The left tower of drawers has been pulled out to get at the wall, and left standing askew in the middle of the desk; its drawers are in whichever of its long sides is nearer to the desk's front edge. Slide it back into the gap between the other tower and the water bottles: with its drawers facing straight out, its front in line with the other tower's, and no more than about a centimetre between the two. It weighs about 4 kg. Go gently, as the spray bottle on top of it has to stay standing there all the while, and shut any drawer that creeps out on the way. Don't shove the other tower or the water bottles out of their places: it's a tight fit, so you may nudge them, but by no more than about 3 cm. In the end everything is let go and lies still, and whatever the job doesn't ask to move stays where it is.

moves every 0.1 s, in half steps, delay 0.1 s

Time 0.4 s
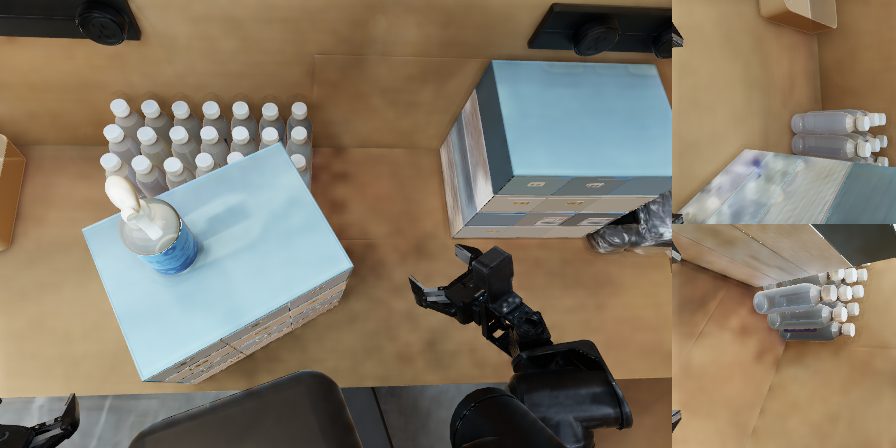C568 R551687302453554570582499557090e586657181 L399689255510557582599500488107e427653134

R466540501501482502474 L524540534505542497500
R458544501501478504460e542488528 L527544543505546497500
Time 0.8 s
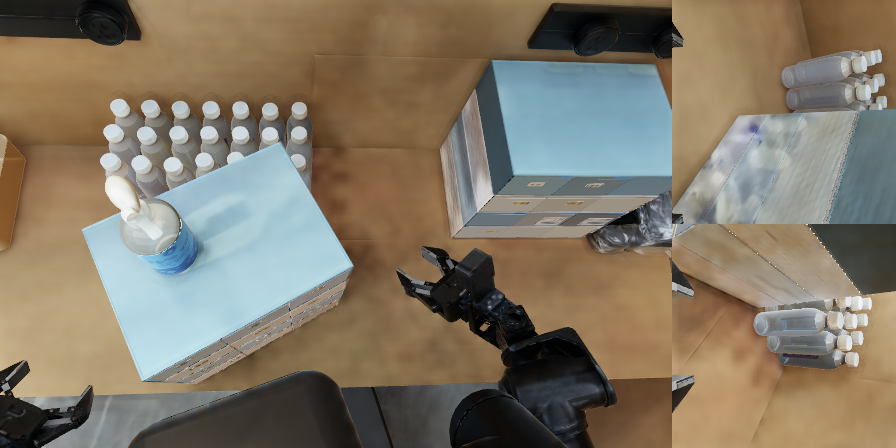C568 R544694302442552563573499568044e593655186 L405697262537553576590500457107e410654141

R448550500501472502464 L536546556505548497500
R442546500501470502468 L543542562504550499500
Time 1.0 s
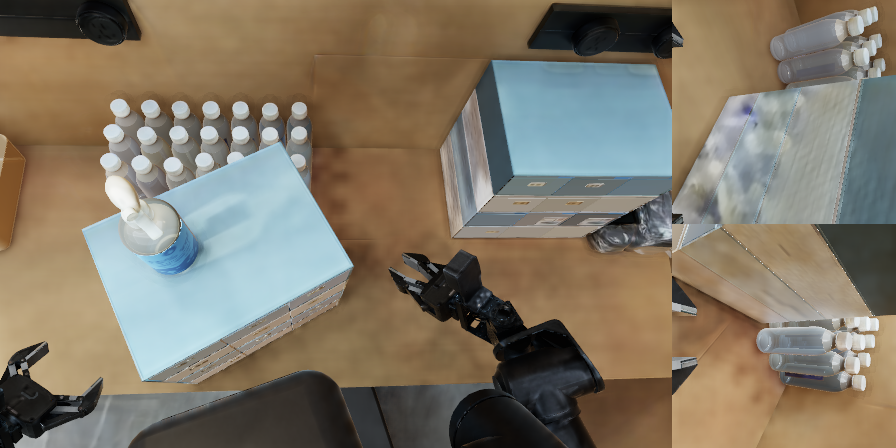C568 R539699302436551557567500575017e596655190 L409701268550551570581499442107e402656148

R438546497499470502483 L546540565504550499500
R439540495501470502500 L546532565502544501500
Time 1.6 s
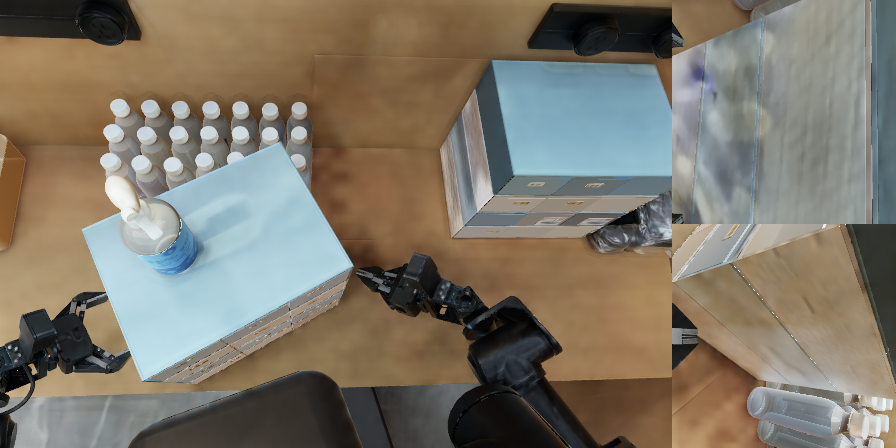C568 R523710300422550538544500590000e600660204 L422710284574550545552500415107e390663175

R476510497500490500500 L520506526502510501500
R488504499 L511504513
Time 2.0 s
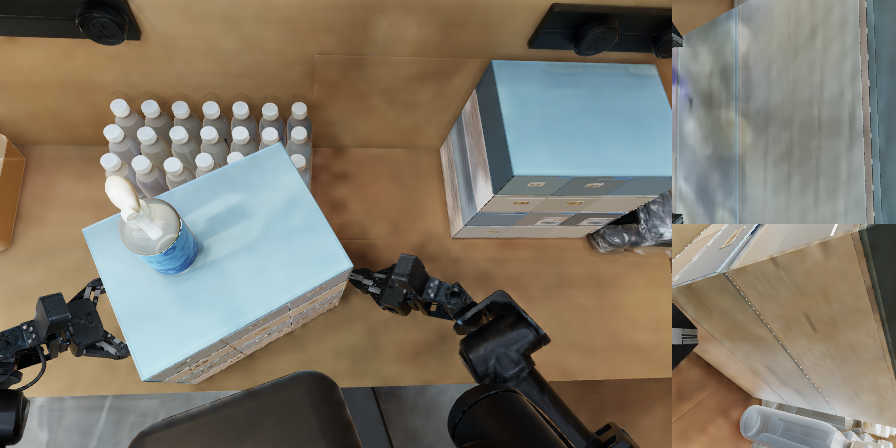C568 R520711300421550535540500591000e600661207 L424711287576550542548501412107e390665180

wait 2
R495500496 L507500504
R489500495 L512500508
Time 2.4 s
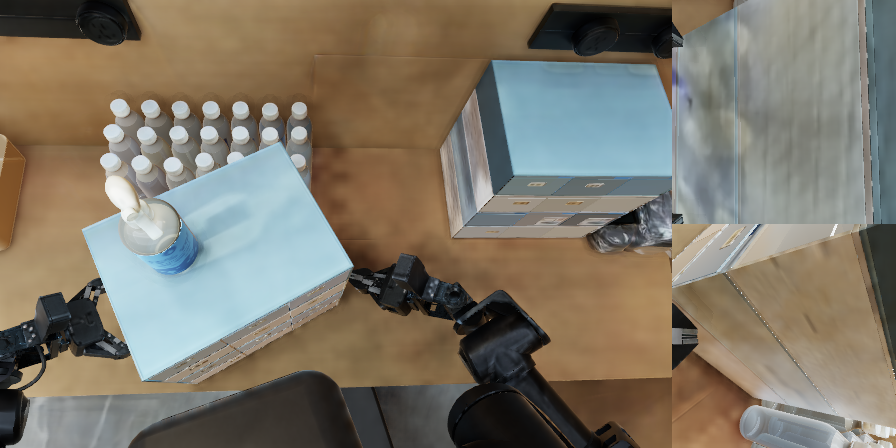C568 R520711300421550535540500592000e600661207 L425711287575550542548501412107e390666180

R486500492 L518500509
R486498492 L520498510
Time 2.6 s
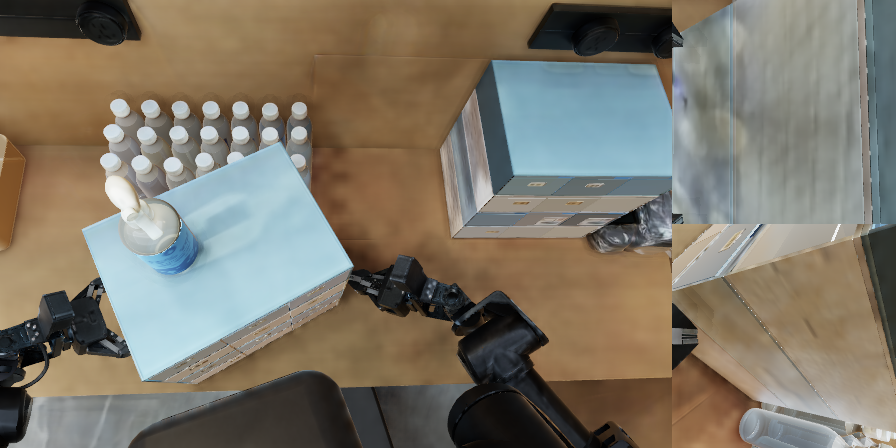C568 R518711299421550535540500592000e600661207 L426711288575550542548501412107e390666181

R486498492 L521498508
R486500492 L521498506
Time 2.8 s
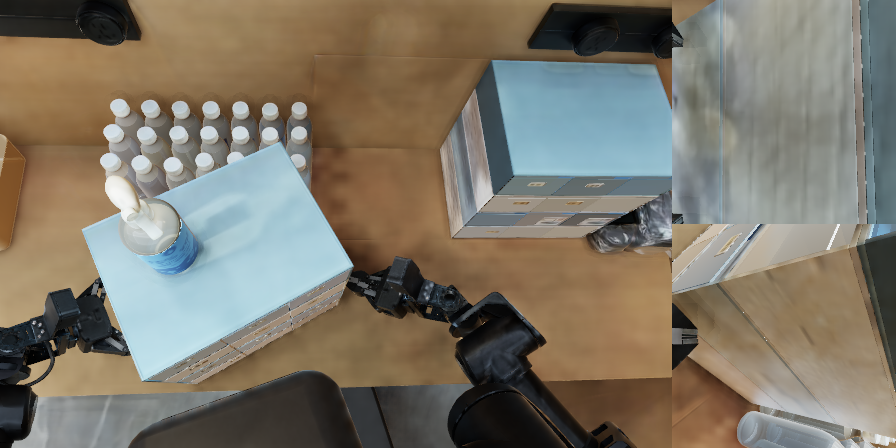C568 R517711298421550535540500592000e600662206 L428711289576550542548501412107e391667181

R488500490500502500500 L516500509500504500500
R491498487500506500500 L513498512500506500500
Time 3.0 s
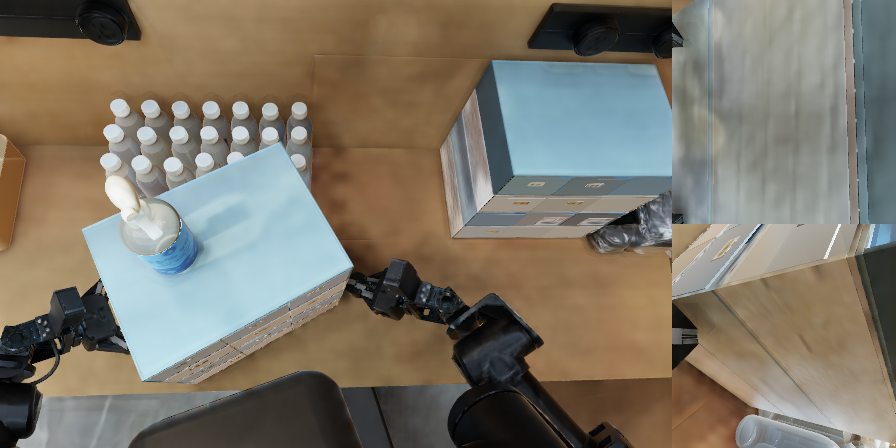C568 R516711298421550535540499592000e600662206 L430711289576551541547500412107e391667182

R495500480500512500500 L509498521501510498500
R499502473498514501500 L510496524501516498500
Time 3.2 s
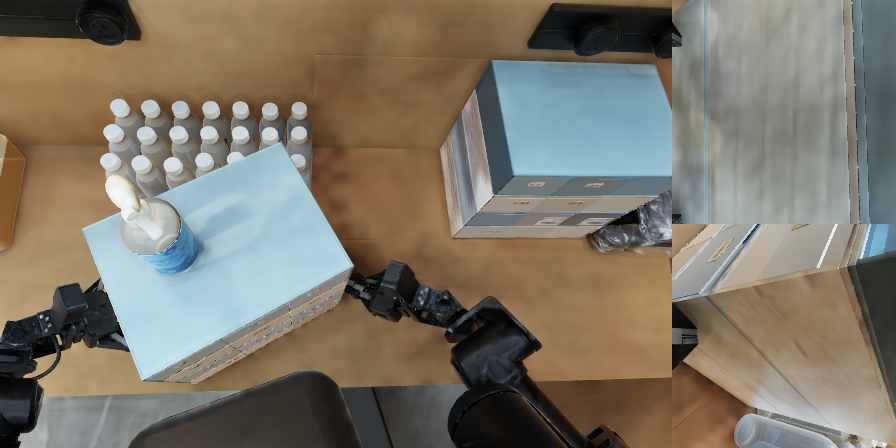C568 R516711297423550539544498590000e599661203 L429712291577551539545500411107e391668185

R500502465498518501500 L512496532501520498500
R497502458498520501500 L513494537502522499500
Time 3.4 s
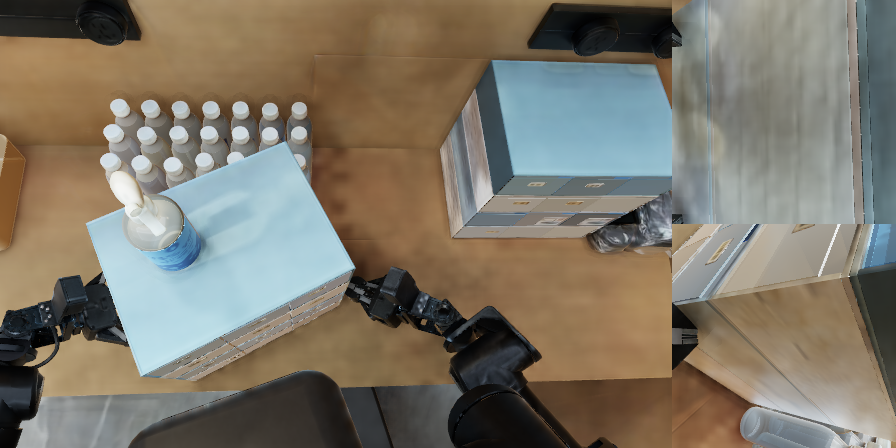C568 R517711295426550545550497587000e597660199 L429712293579551533539499408107e391668190

R495502453495520503500 L516494540502522499500
R491500452495520505500 L518494540502524499500
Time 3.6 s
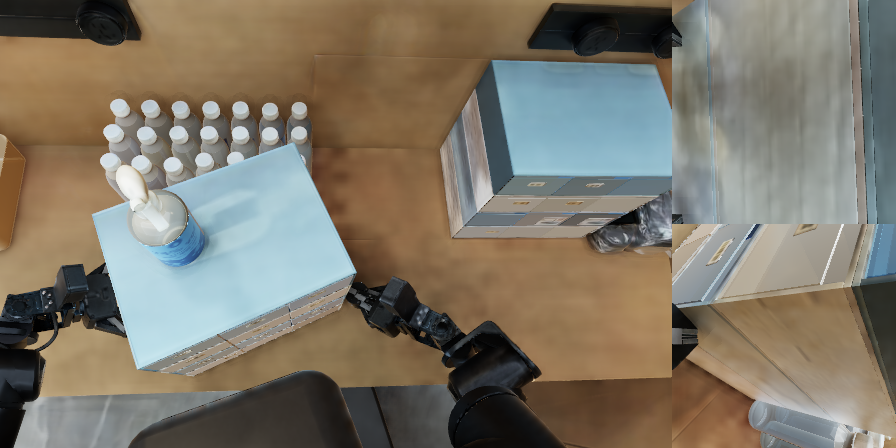C568 R517711292430551550557497582000e595658193 L430712296581551527532499405107e392669197

R493500459497518503500 L522494539502522499500
R497500466497514503500 L526492541503518497500
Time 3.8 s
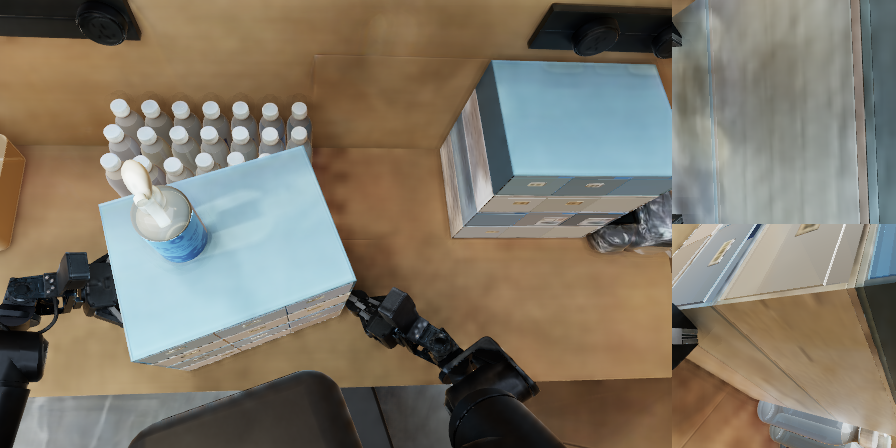C568 R518711289434550555563497578000e593656188 L430712300583552521525500403107e393669204

R511500474497512503500 L536492535503516497500
R524498482497510503500 L544494529501514498500
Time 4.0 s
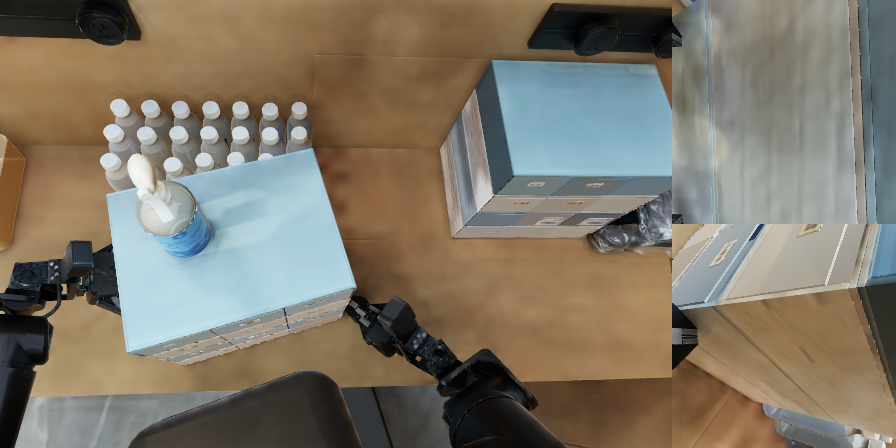C568 R518711287436550558566498575000e592654184 L432712304584551518521500402107e394669209

R542498483498508501500 L550494520501512498500
R559500483498508499500 L553494517501508498500
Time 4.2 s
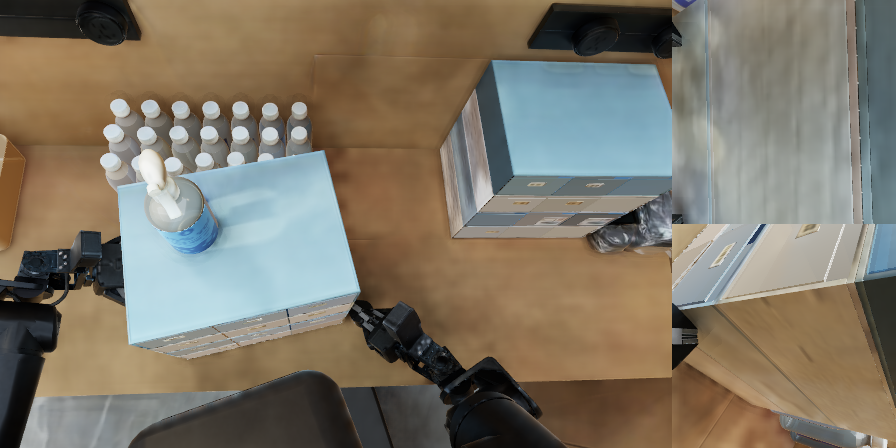C568 R521711286436549559568499573000e592651181 L436712306585551515517500401107e396670213

R565504475498510499500 L554496513501508498500
R567506467498512499500e512440470 L555498511502508499500
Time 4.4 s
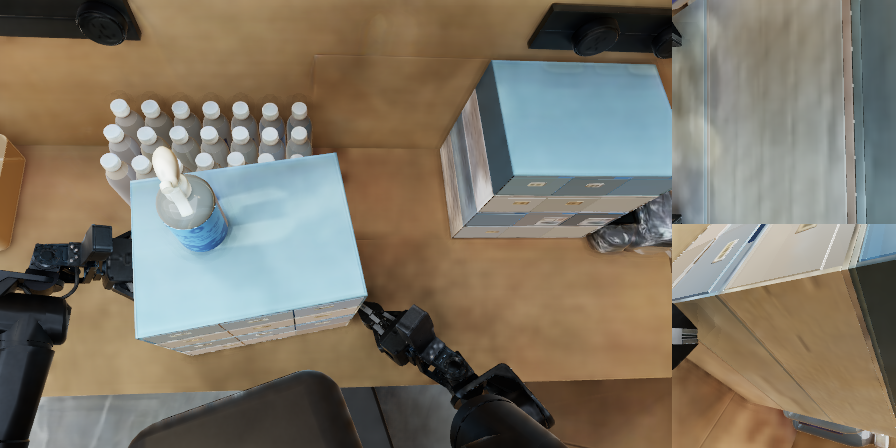C568 R527710284438549561570499571000e592647178 L440712308585551513516500401107e398670215

R560508457496514499500e511436470 L557498510501508496500
R553510452497514497500 L557498510501506498500
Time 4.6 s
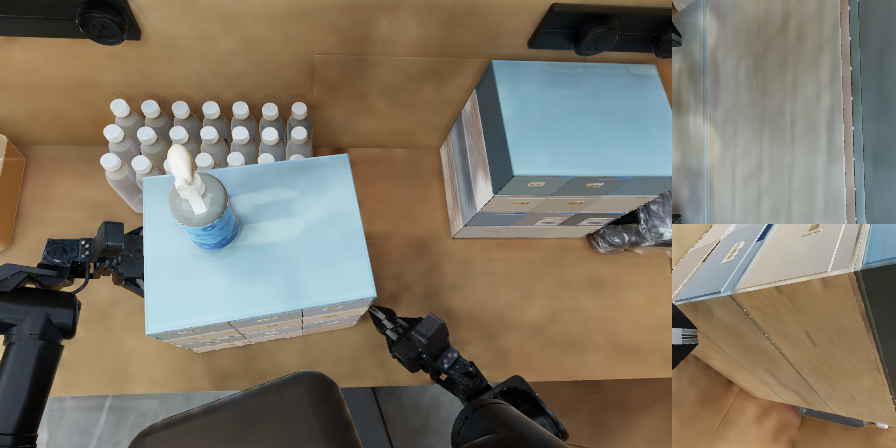C568 R533710281441549564573499568000e593642175 L444711309585551512514500401107e399671217

R546508453496518499500 L557498510501506498500
R546506455496520499500 L557496510501506498500
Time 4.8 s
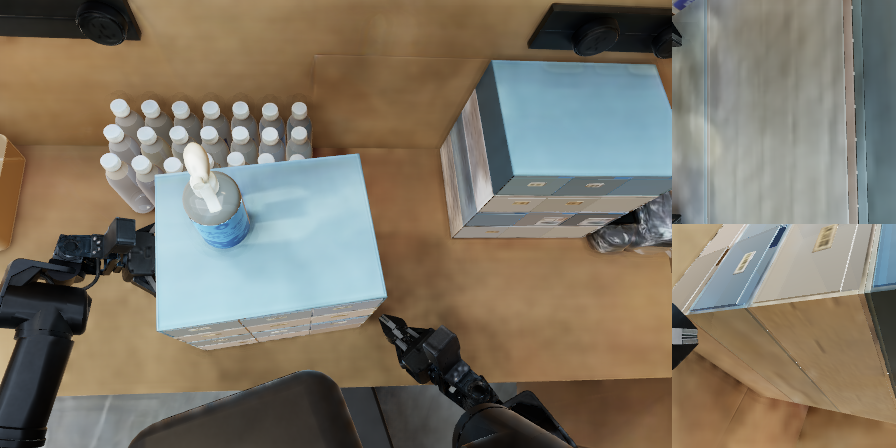C568 R537710277444549567577500564000e591637172 L448712310585551511513500401107e401671219

R542506460498520499500e507446483 L558496508501506498500
R539506465498522499500e516450494 L556496507501506498500
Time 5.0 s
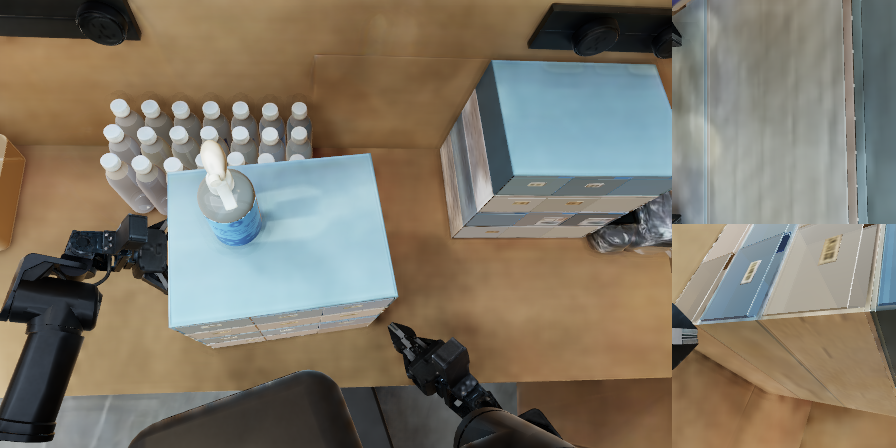C568 R542710274450548572582499557000e591632169 L453712311585551510511500401107e403672220

R531508469496520499500 L558496508501506498500
R529506479496520499500 L558496508501506496500
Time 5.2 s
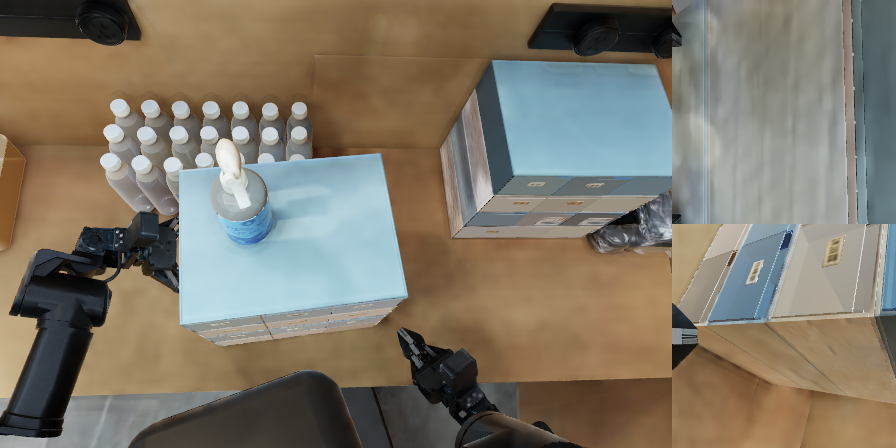C568 R545711271455549575585499552000e591629168 L457712312585551508510500401107e405672222

R527502491498522499500e503480497 L559498506501506496500
R526502495498524499500e513482504 L557498505501506498500
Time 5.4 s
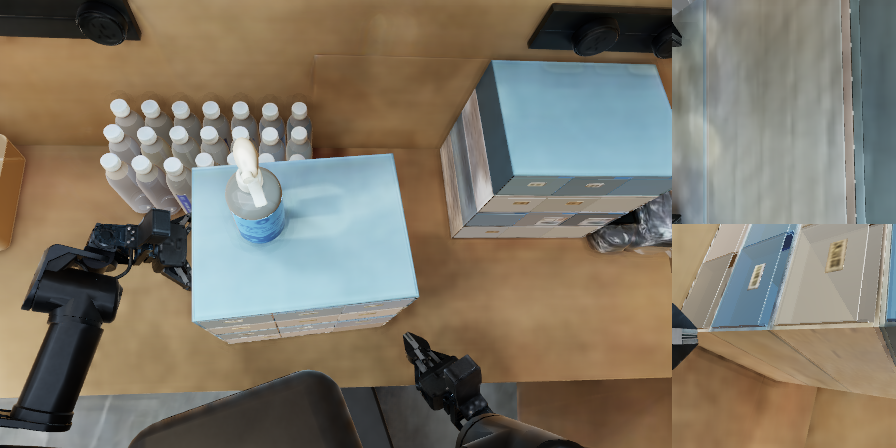C568 R548711271462549578590499544000e591627168 L461711313586551507509500400107e407673224

R521502493498520501500 L557498505
R521502493498520501500 L557498505501506498500
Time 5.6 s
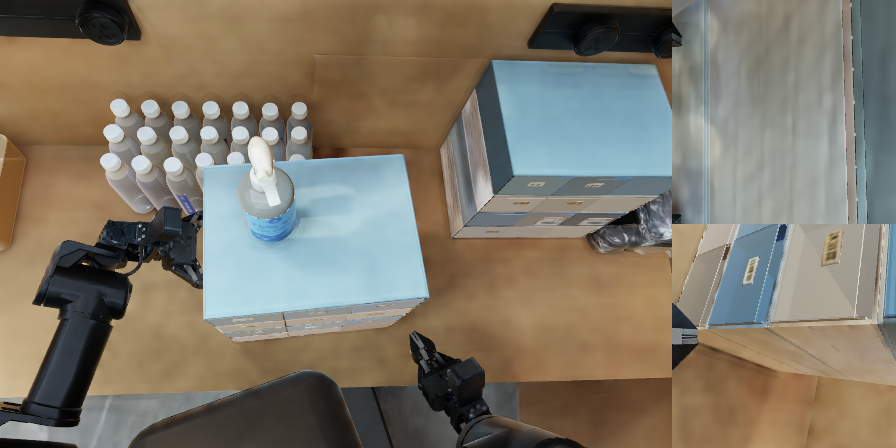C568 R550711270467550580592499538000e591626167 L466712314586551506508500400107e409673225

R524502496500522500500e504492501 L557498505
R523502498500522500500e512492508 L557498504
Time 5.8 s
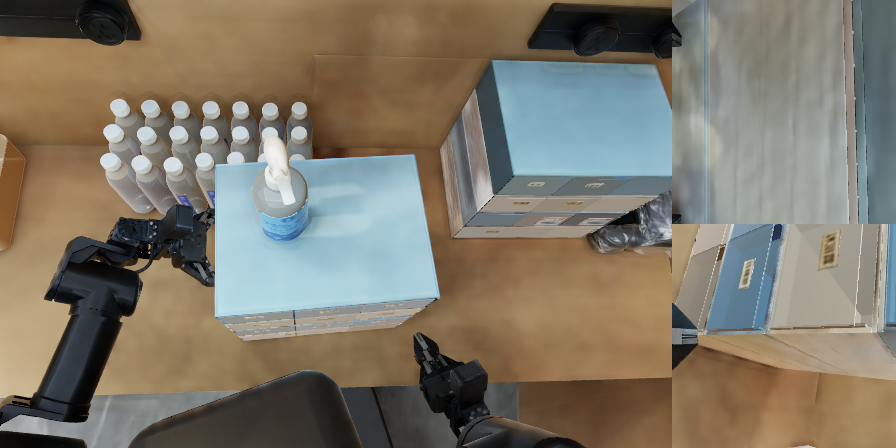C568 R553711270475549583595499530000e591625167 L470712315586551505506500400107e411673227

R518502495498518501500 L557498504501506498500
R520502495498518501500 L557496504501506498500e512494522
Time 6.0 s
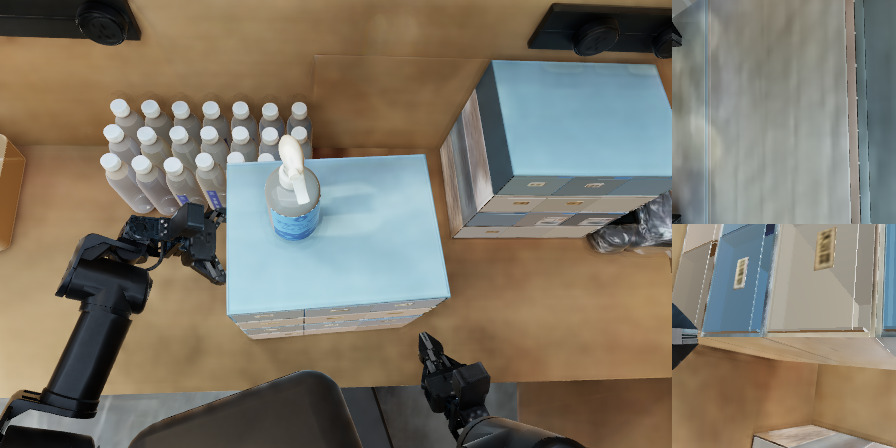C568 R555711270479550584597499524000e591625167 L474712315586551505506500400107e413673228

R521500498500520500500e507496504 L558496502e511492522
R523500498500518500500e516496511 L556496501500506500500
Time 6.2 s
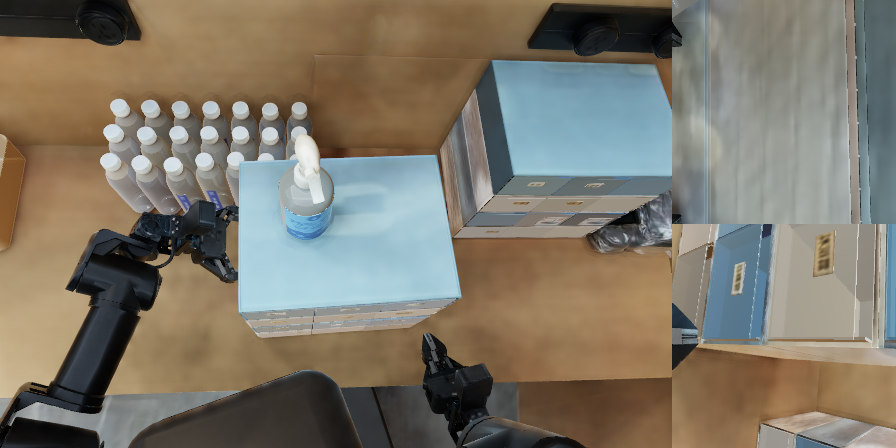C568 R557711270486549586599499516000e591625167 L479712316586551504505500400107e414673230

R518502495498514501500 L556496501
R524502494498514499500 L560496500
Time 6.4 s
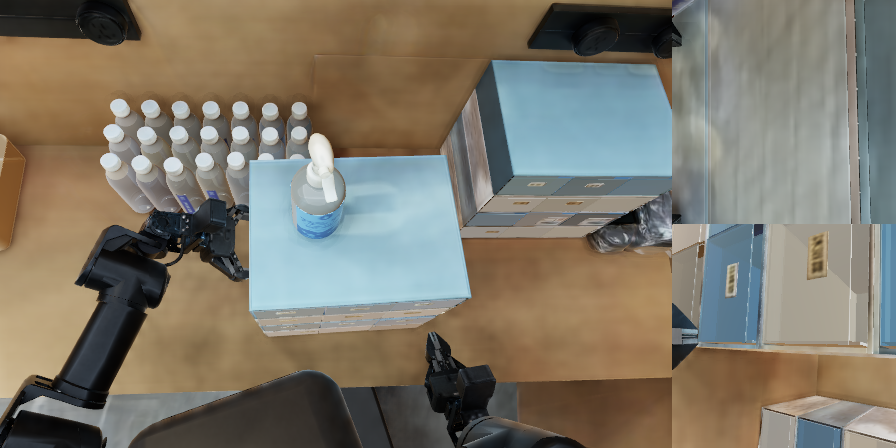C568 R559711270490550586599500512000e592625168 L483712317586551503504500400107e416673232

R526500497500514500500e509494505 L560496500501504496500
R528500497500512500500e518494511 L558496500e513492520
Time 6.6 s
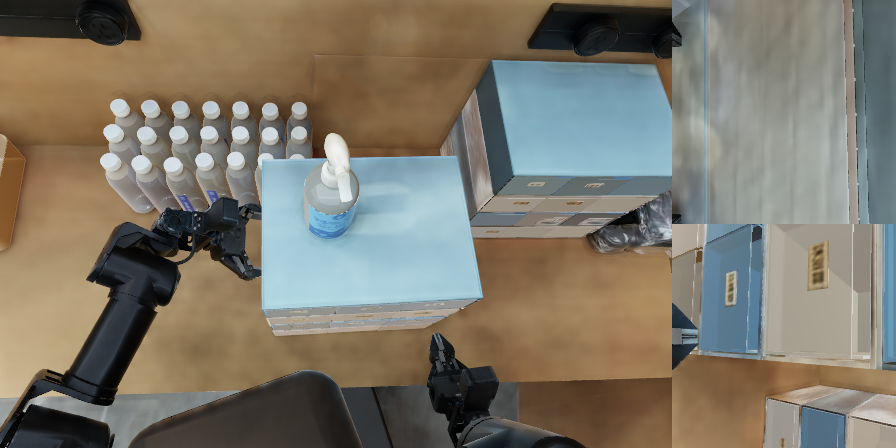C568 R562711270495549587600500506000e592624168 L488712317586551503503500400107e417672233

R526504495498508501500 L556498499501506498500e510488524
R530502496498506499500 L554498499500506500500
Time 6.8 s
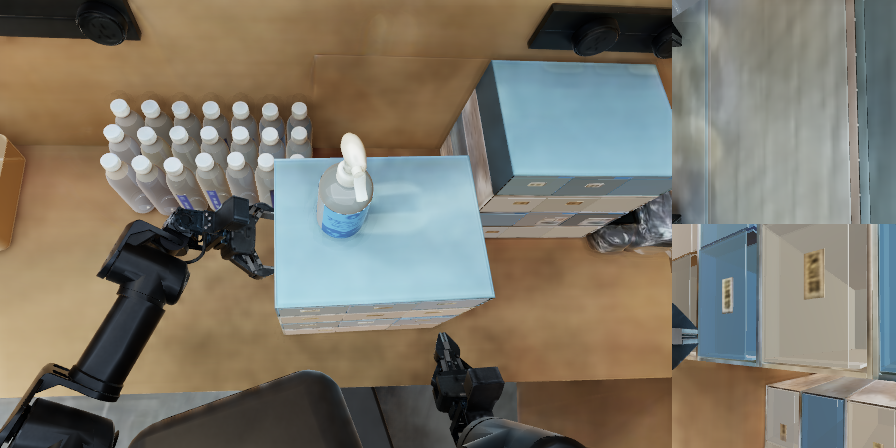C568 R564711270497550587600500504000e594624169 L493712317586550502502500400107e419672235

R536500498 L554496499
R537502496 L559496498501504498500
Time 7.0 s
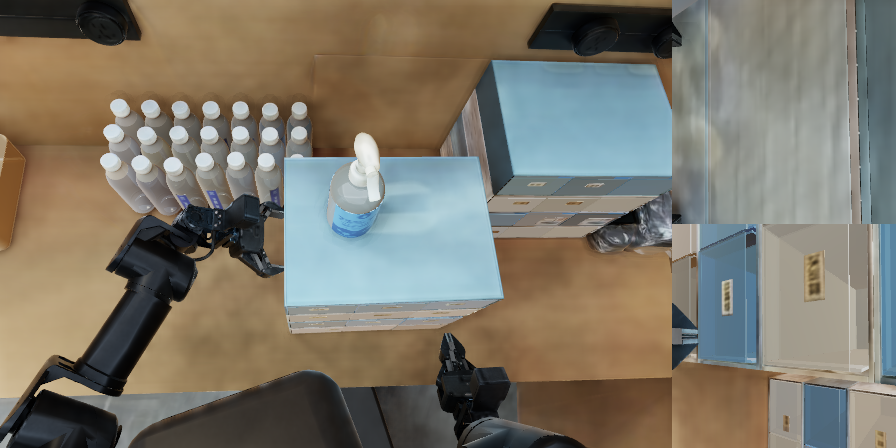C568 R567711270498550587600500502000e594623169 L496712318586551501502499400107e421671237

R538502496e521484514 L557496497
R537502496e523484515 L552496498e511488522
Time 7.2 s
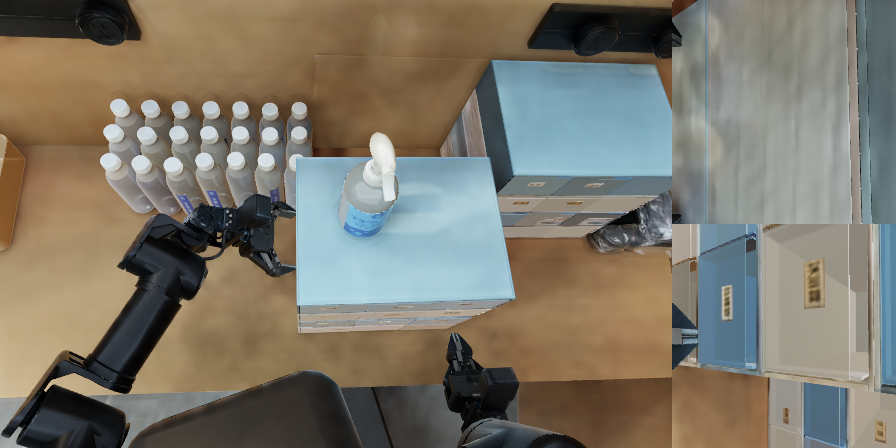C568 R570711270498550587600500502000e595622170 L501712318586551501501500400107e423671238

R530502496 L542496497e502486521
R524502496 L530498496
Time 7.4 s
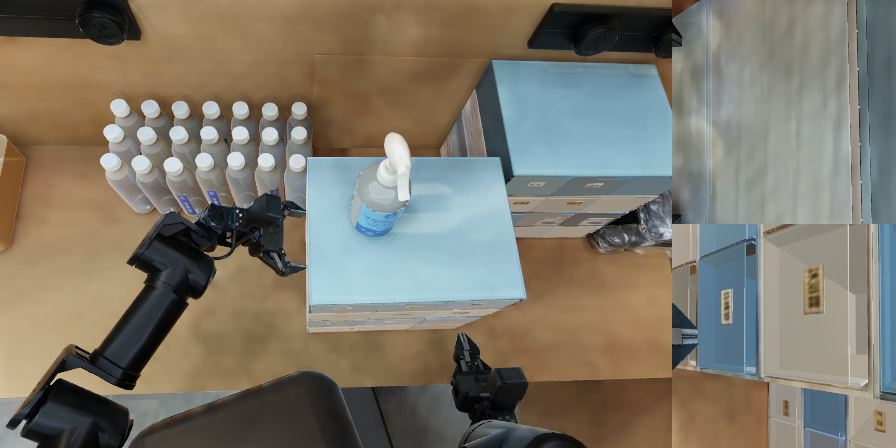C568 R573711269498550587600500502000e597621171 L505712318587550501501500400107e423670240

R513500497 L518498497
R505500497 L514498494
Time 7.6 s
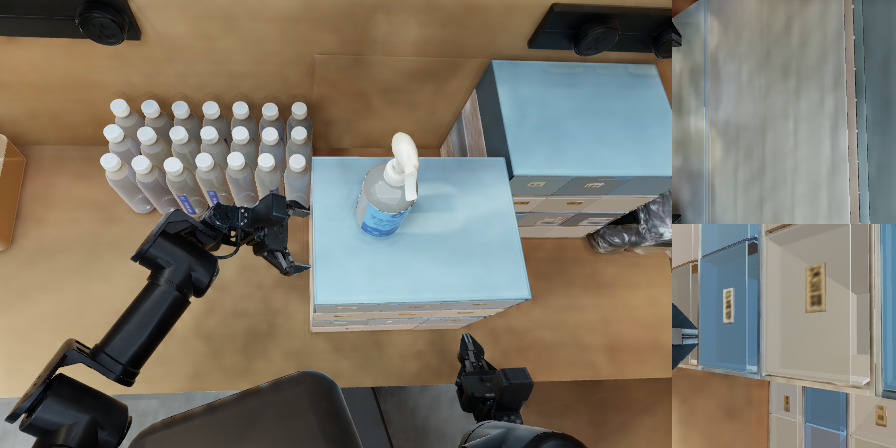C568 R575711269498550587600500502000e597620171 L506712318586551501501500400107e423669240

L512498493
L512496495
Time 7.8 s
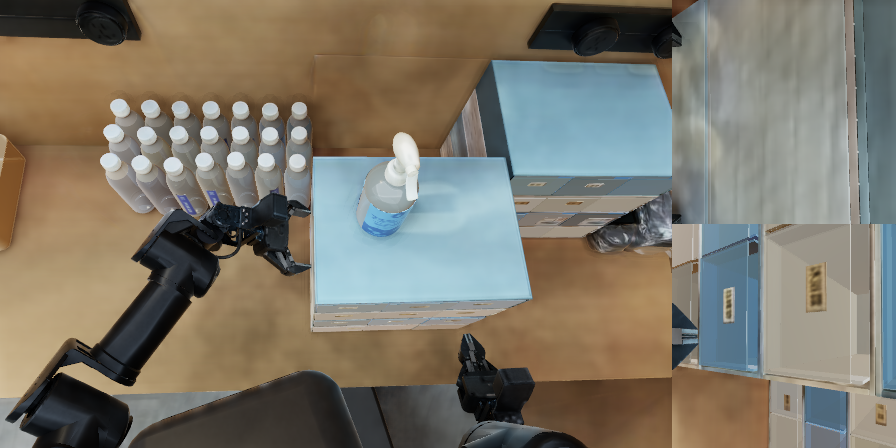C568 R575711269498550587600500502000e597620171 L506712318586551501501500400107e423669240

L512496495
L512498495
L512498495
L512496495
L512496495
L512498495
L512498495
L512496495
L512496495
L503498488
L494498484501500498500
L476498468500492500500
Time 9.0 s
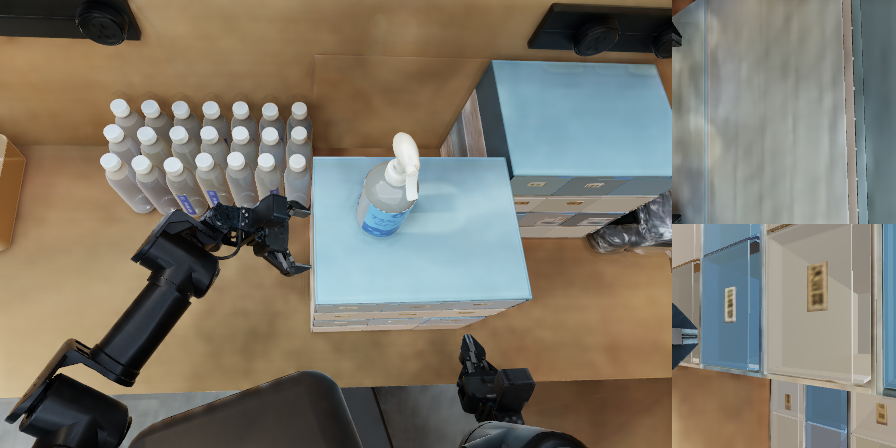C568 R575711269498550587600500502000e597620171 L506711317587550500500500400107e422670239

L460500458500484500500
L454500435501472498488e426526407
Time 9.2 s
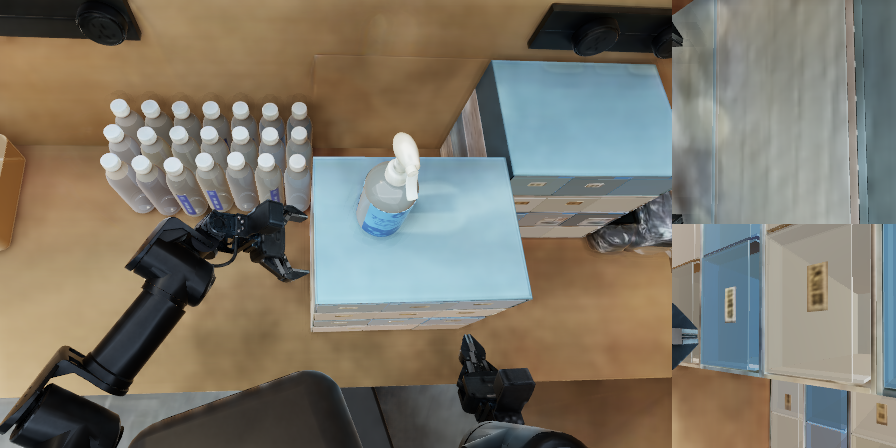C568 R575711269498550587600500502000e597620171 L502711314586551506506501400107e417672233

L457502417499464498488e427526382
L457504403498462499479
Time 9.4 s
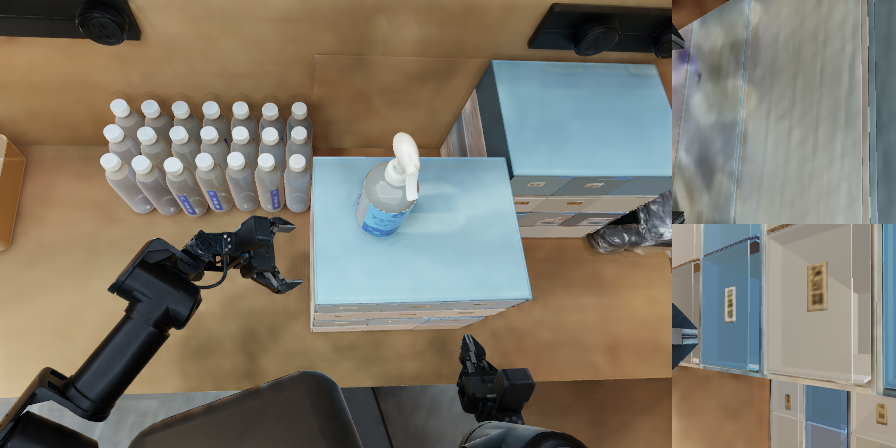C568 R575711269498550587600500502000e597620171 L497711307585550518520501402098e410675222

R502500501 L459500403498456499486
R501500504 L466500405498454499479
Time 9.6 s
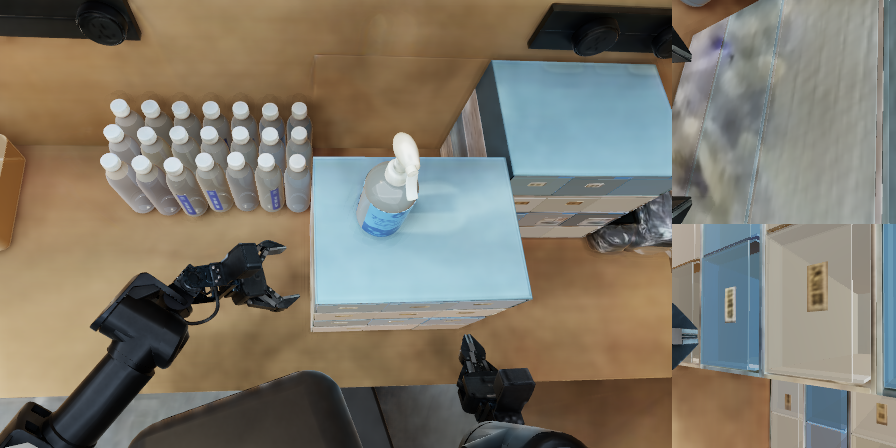C568 R575711269498550587600500502000e597620171 L492711299580551532536501407086e405676209

R502500507 L478500409499454498485
R501500511 L505502414497458497481
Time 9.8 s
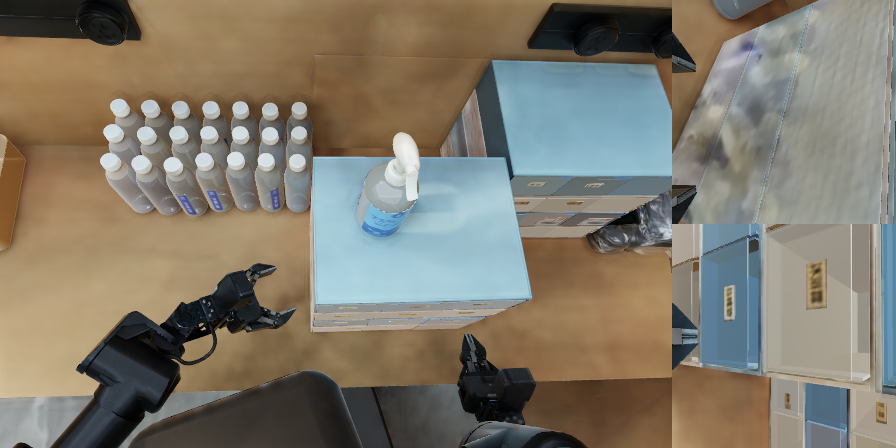C568 R575711269498550586600500502000e598620171 L489711291573550546552502414073e404677195

R501500517 L526504416497460497488
R501500519502502501500 L549500437499470496490e561514417
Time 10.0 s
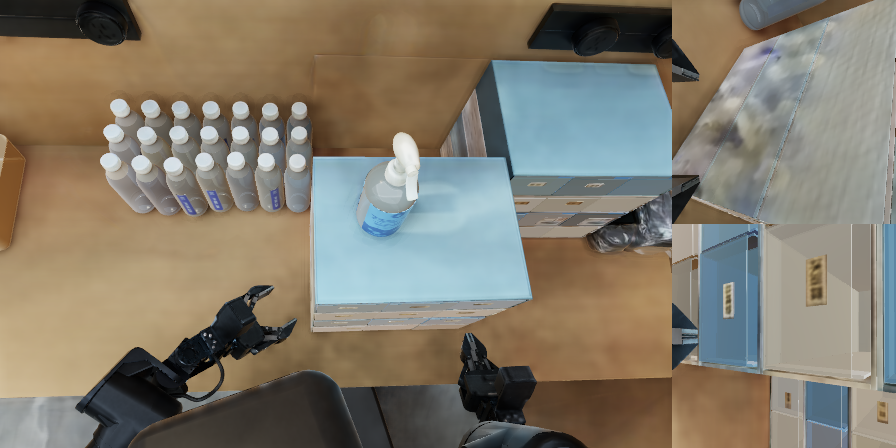C568 R576711270498551586600500502000e598620172 L490711284565550557564503424064e407678185

R501498519 L563502451497482495495e565516447
R500498516 L560500479497492497500
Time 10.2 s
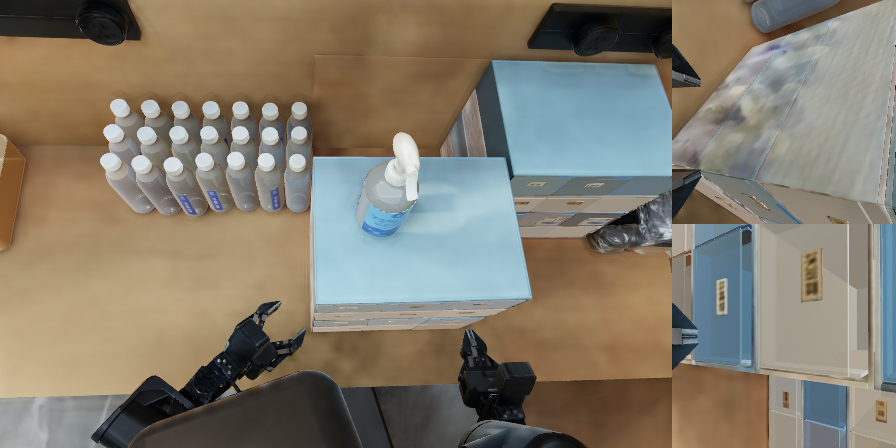C568 R576711272499550587600500501000e598621172 L495712279561550561570502429060e413680179

R500498515 L552498498
R499500512 L537498515
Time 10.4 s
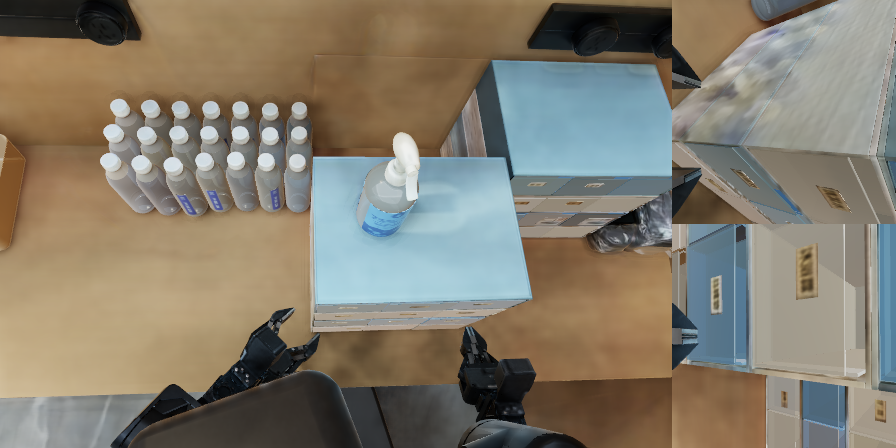C568 R576711273499550587600500501000e599622173 L501711279561550561570500429059e417681179

R499500510 L531498515
R499498512 L520500516
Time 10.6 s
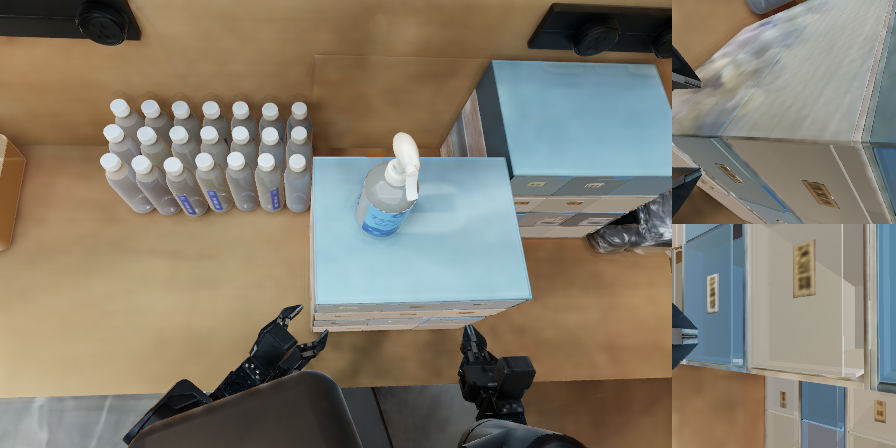C568 R576711274499550587600500501000e599622173 L504711280561550561570500429059e420683181

R498498514 L514500518
R498498516 L509500519
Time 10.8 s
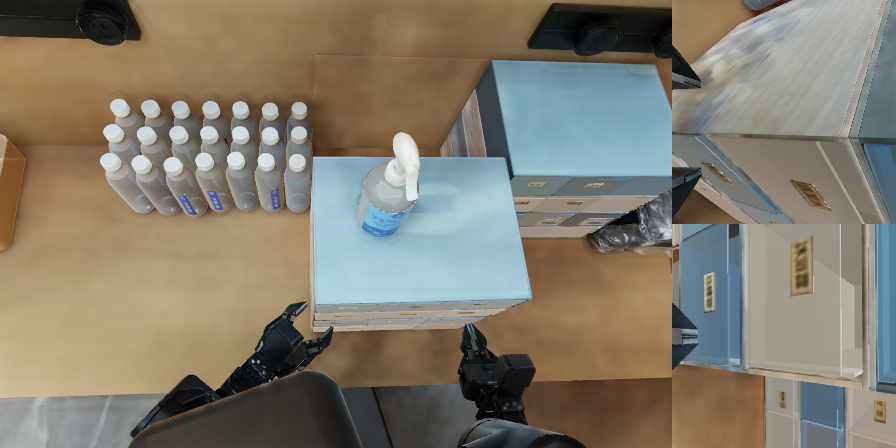C568 R576711275499550587600500501000e599622173 L505711282561550561570500429059e421683183

R498500514 L509500519
R500500516 L504498522
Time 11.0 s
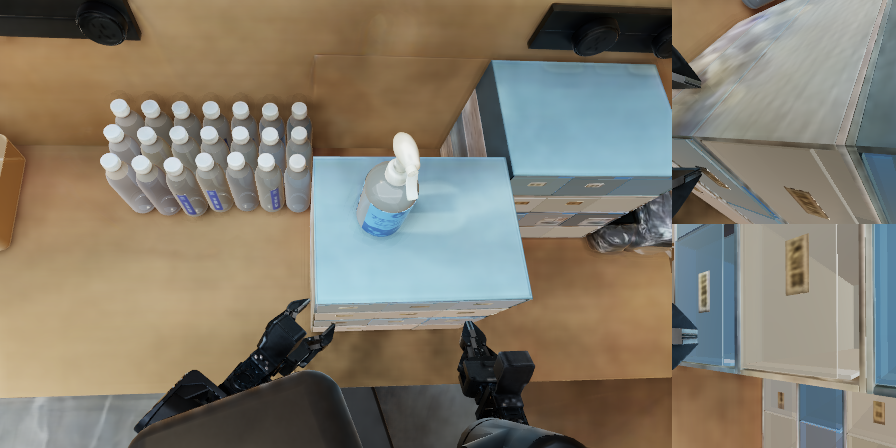C568 R576711276499550587600500501000e600623174 L507712283562551560570500428060e422684185

R498500520 L501498525
R498498522 L498498529
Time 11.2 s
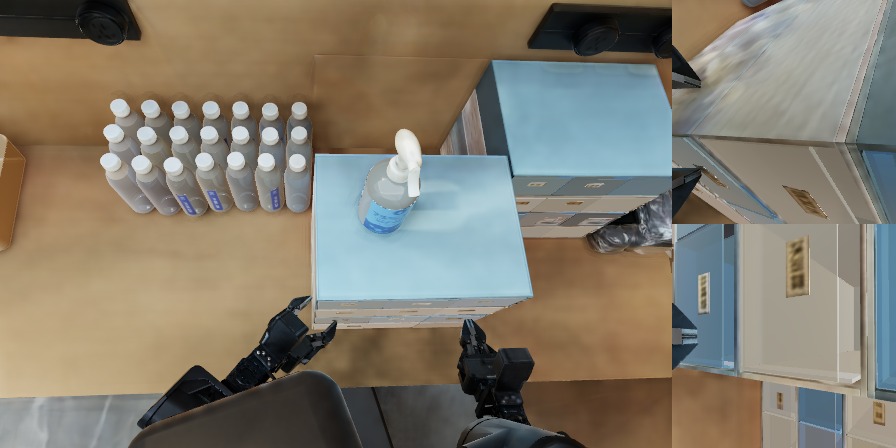C568 R577712277499550586600500501000e600624174 L507712284562551560570499428060e423684186

R497496524 L495496532
R499496527 L495496534
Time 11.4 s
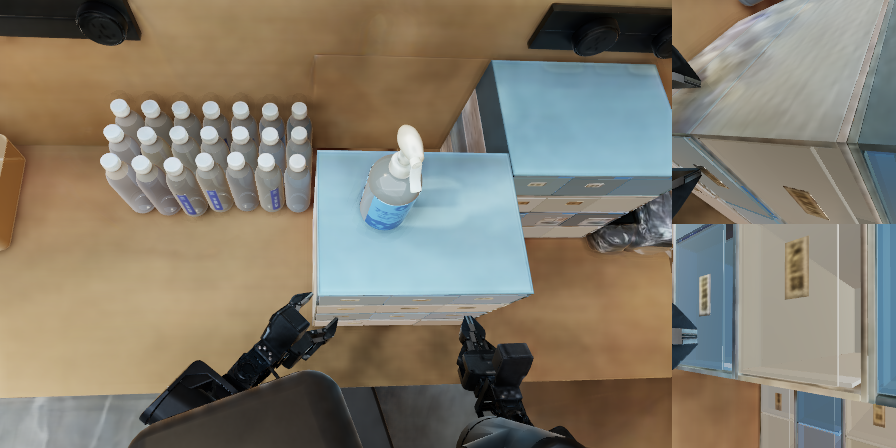C568 R576712279499550586600500501000e601625175 L507712286562551559569499428060e424685188

R498496531 L494496536502500501500
R499496535 L494496542e496500538
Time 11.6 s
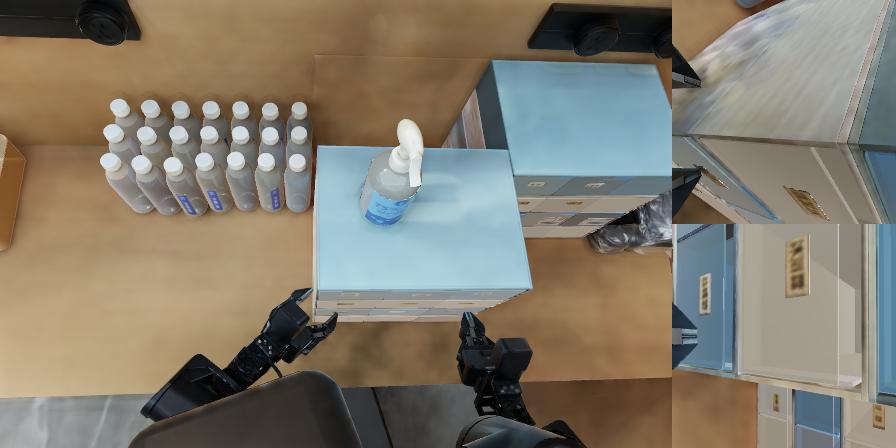C568 R577712281499551586600500501000e602626177 L507712289563551559569499428060e424685191

R497496539 L493496546
R498494545 L492494552
